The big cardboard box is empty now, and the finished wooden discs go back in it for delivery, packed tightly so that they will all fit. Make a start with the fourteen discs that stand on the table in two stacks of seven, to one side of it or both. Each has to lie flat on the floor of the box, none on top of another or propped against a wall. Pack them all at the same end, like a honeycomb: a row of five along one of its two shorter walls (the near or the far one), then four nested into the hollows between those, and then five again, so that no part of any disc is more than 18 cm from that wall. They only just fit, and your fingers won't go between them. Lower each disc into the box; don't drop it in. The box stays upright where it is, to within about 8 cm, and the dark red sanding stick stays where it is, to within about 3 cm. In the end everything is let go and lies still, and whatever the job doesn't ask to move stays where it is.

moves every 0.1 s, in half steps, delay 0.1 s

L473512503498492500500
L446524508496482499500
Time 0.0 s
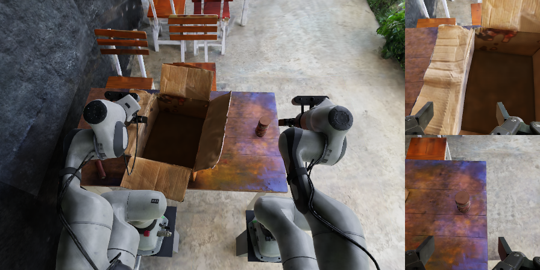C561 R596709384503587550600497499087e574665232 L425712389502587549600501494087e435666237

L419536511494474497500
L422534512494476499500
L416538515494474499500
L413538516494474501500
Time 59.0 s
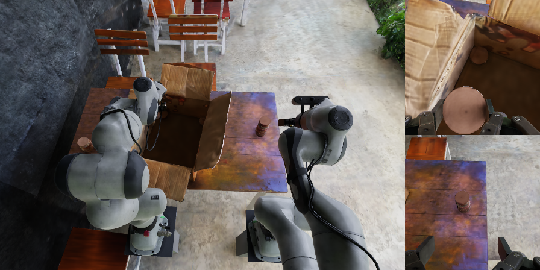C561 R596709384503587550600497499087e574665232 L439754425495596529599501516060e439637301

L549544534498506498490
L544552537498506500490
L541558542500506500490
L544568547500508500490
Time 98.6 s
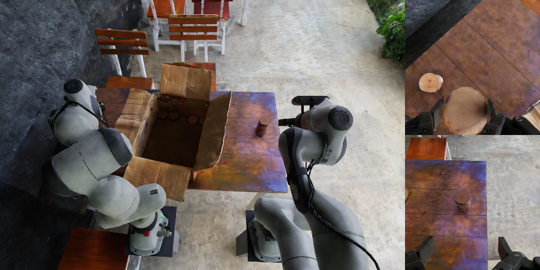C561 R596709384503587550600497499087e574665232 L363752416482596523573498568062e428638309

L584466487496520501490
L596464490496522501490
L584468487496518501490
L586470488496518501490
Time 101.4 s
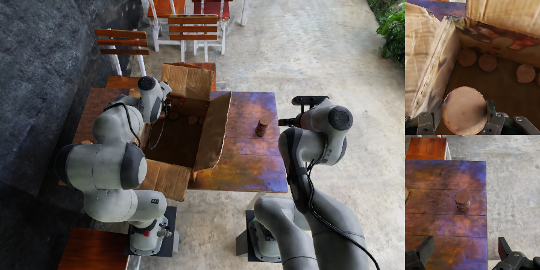C561 R596709384503587550600497499087e574665232 L445756429498596528600500507062e437637307

L558560515500518500490
L561566520500520500490
L552556516500516500490
L549562520500516500490
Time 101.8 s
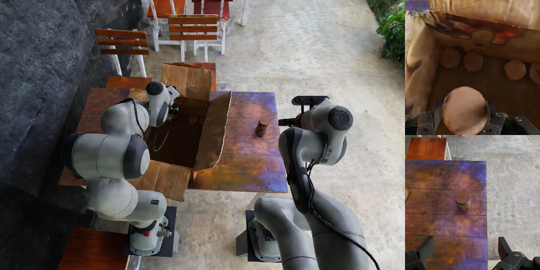C561 R596709384503587550600497499087e574665232 L454766431502596529600499496062e438639316

L547568523500518502490
L548576527500520502490
L540566524500516502490
L536572525500516502490
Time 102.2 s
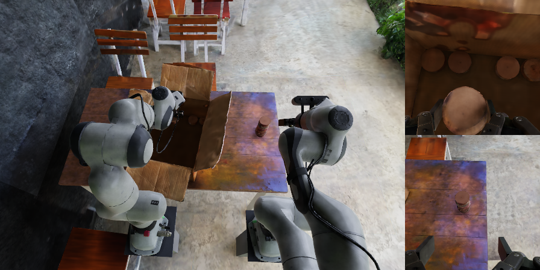C561 R596709384503587550600497499087e574665232 L461776433505596529599498488062e439641326

L534576527501514504490
L534582527501514504490
L528572524499510504490
L521568520
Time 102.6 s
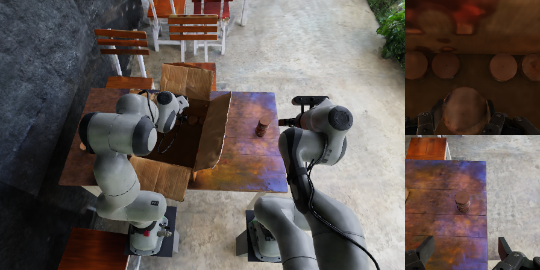C561 R596709384503587550600497499087e574665232 L465786435507596528598499481062e440645335

L513558519
L509550516
L508542514
L506534511
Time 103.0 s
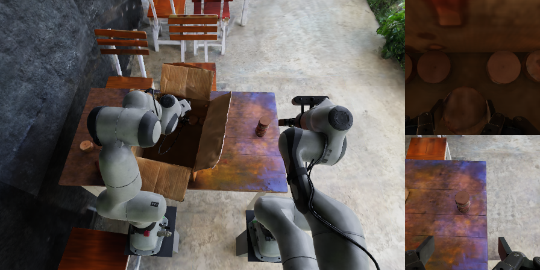C561 R596709384503587550600497499087e574665232 L467795437507596527598499479062e442650343

L504528509
L504524509
L505520507
L505520507
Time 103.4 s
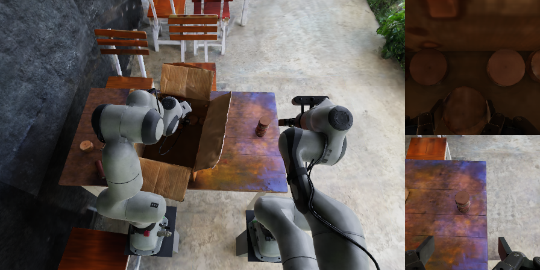C561 R596709384503587550600497499087e574665232 L467799437507596527598499479062e443652347

L505520507
L503516507
L503510507
L503506507
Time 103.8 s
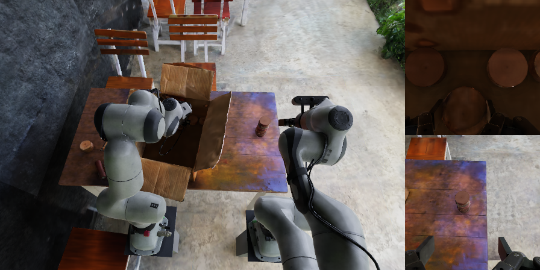C561 R596709384503587550600497499087e574665232 L467802438507596527598499479062e444654349

L501502504
L501500504
hold
hold
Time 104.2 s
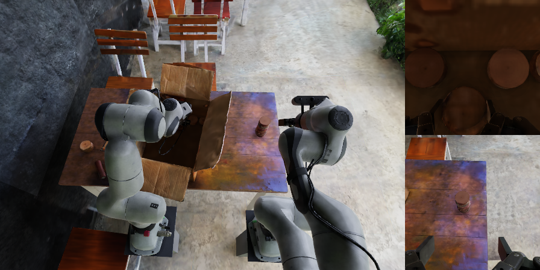C561 R596709384503587550600497499087e574665232 L467802438507596528598499479062e444654350

hold
hold
hold
hold
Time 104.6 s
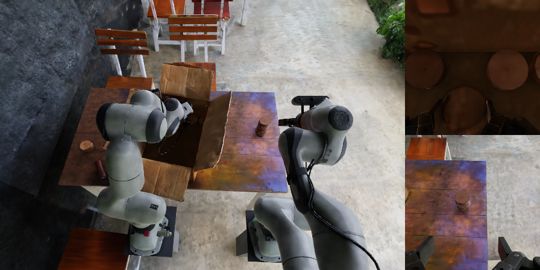C561 R596709384503587550600497499087e574665232 L468802438506596528598500480062e445655349

hold
hold
hold
L500500498500500498516
L500500498500500498516
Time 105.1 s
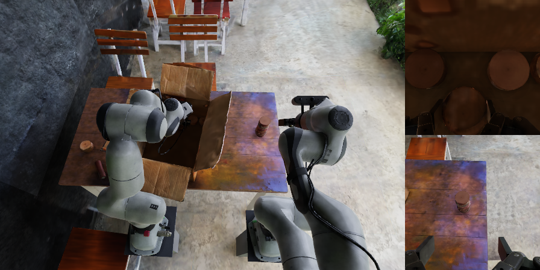C561 R596709384503587550600497499087e574665232 L468803438505596528598500480062e445655350

L500500498500500498516
L500500498500500500511
hold
hold
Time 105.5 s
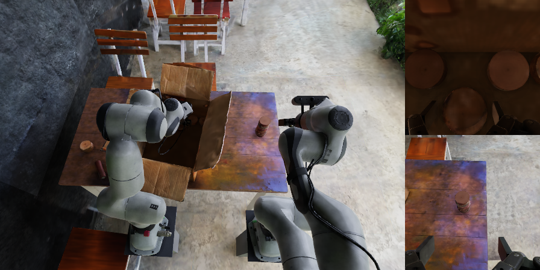C561 R596709384503587550600497499087e574665232 L468803438506596528598500480078e445654349

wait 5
L495492471
L489484441
L487478426
L481466409
L477454398
L478450402
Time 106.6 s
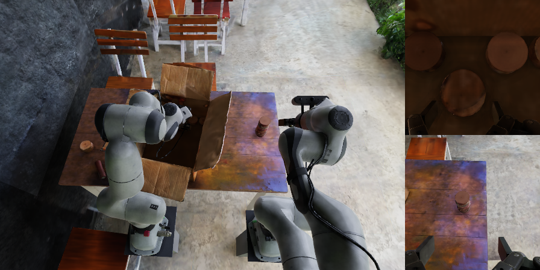C561 R596709384503587550600497499087e574665232 L467803431506596528598499480078e445653347

L487474449
L495502495
L501512518
L500514520502500500460
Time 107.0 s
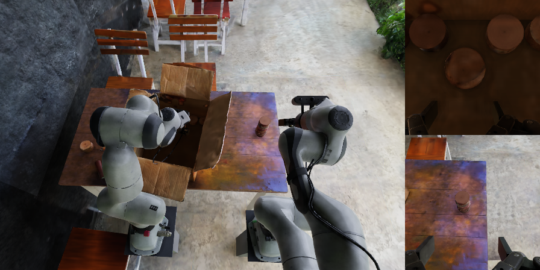C561 R596709384503587550600497499087e574665232 L465801424506596528598500480078e444649342

L501512518502500500460
L499508514502500500460
L500504510502500500470
L498500510502500500485
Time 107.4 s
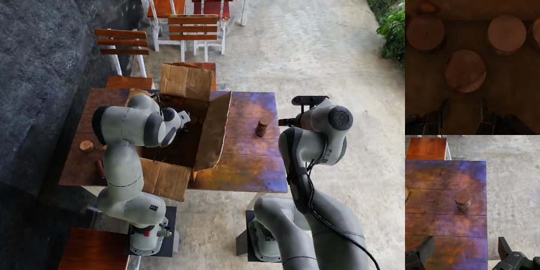C561 R596709384503587550600497499087e574665232 L465803425506596528598499480038e445650344

L498498510502500502494
L499498508
L501500504
L504502501
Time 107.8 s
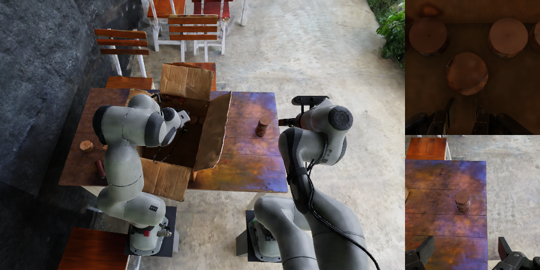C561 R596709384503587550600497499087e574665232 L465802426506595529598500480032e445651344

hold
hold
hold
hold
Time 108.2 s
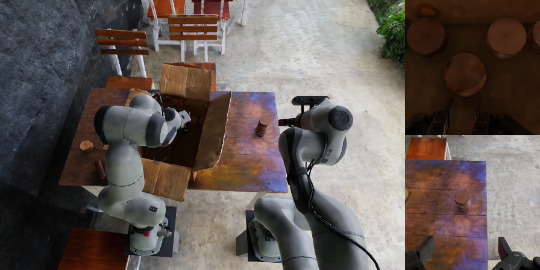C561 R596709384503587550600497499087e574665232 L465803426506596529598500480032e446651344

L503500525
L511502549
L516504568
L520508579
L520510569
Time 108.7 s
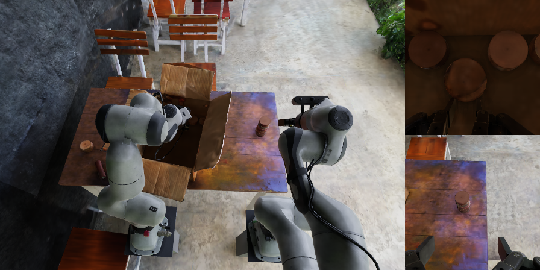C561 R596709384503587550600497499087e574665232 L466802434505595530598501480032e447653347

L515510558
L511508539
L507506526
L504502513
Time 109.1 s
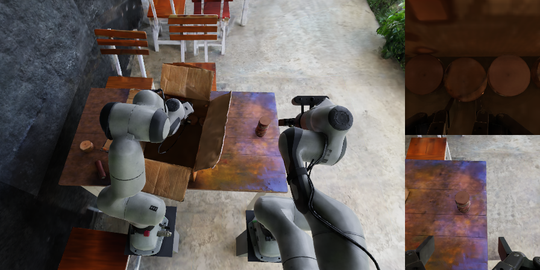C561 R596709384503587550600497499087e574665232 L468803441504595530598502480032e447656351

L503500505
L497488481496500497535
L495476464496500497535
L487432459496500497535
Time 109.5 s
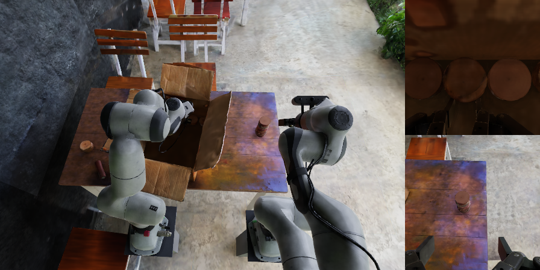C561 R596709384503587550600497499087e574665232 L468804442504595530598502480039e447656351

L478386453496500497522
L461348448496494497510
L461370450
L452368442498492502500
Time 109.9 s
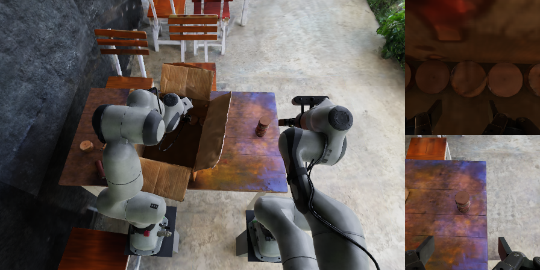C561 R596709384503587550600497499087e574665232 L467792441505595530599500483067e443651344

L441374434496486501500
L431370432496480499500
L417366431496476499505
L406366427496472499505
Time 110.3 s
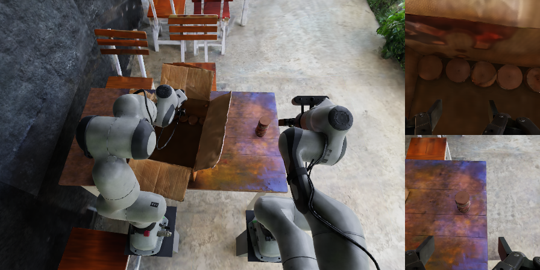C561 R596709384503587550600497499087e574665232 L458772437502596529600500495067e439641325

L392376427496470499508
L384386427496466499500
L390410434498468500506
L402430439498472498500
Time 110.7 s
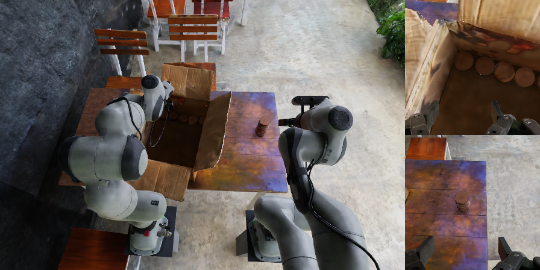C561 R596709384503587550600497499087e574665232 L443757432497596528600500509075e437638311

L411446444498474498500
L440466452498482498500
L437472456498482500500
L433472455496480499500
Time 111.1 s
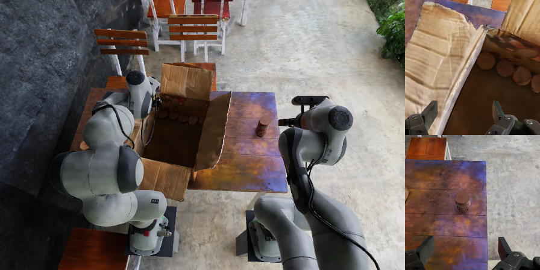C561 R596709384503587550600497499087e574665232 L430749428494596527598500522078e435637302

L419470454496478499500
L434472459498484500500
L428472462498484500506
L424472461498482500506
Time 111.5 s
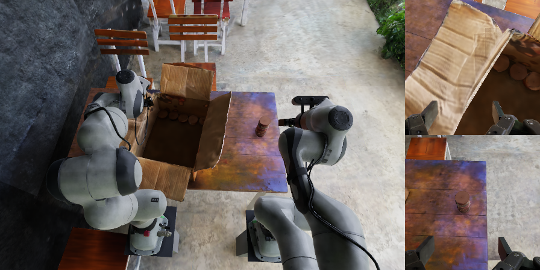C561 R596709384503587550600497499087e574665232 L420746425492596525595499532078e435637299

L412474461498478502505
L431476467498484502500
L429478468498484502500
L425482467497482504500
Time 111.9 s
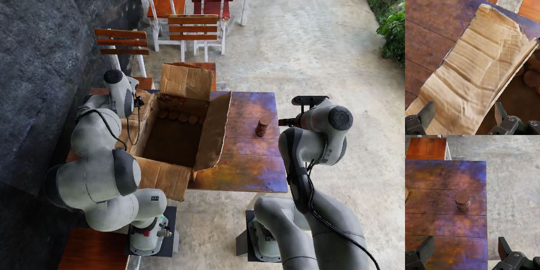C561 R596709384503587550600497499087e574665232 L408745422491597524591498541084e434637297

L411484467497480504500
L428484470497484504500
L426490470498484502500
L422496471498482502500
